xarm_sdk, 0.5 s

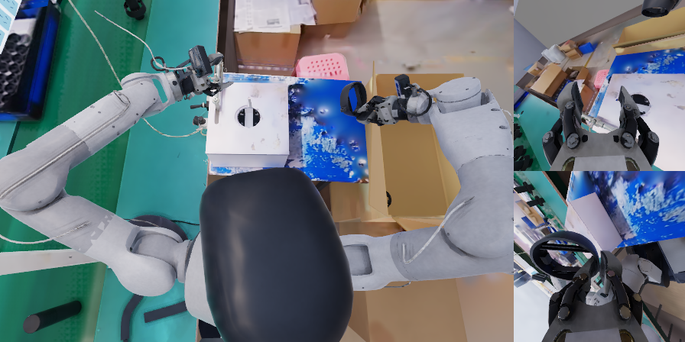R 435 -309 297, 34 59 -73, -57 -49 -66, 6. L 524 97 369, 47 -86 -17, -82 -36 -43, 67. Camera 48 3 960, 28 0 -96, 1 -100 0
right.set_servo_cartesian([435.0, -308.6, 296.9, -138.0, 9.6, -40.5])
right.set_gripper_position(39)
left.set_servo_cartesian([524.0, 97.3, 369.4, -111.5, -62.2, -132.1])
left.set_gripper_position(452)

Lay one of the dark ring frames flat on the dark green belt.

right.set_servo_cartesian([440.2, -239.8, 300.9, -128.8, 19.1, -32.6])
right.set_gripper_position(0)
left.set_servo_cartesian([520.7, 79.2, 375.3, -101.5, -58.2, -148.8])
left.set_gripper_position(407)
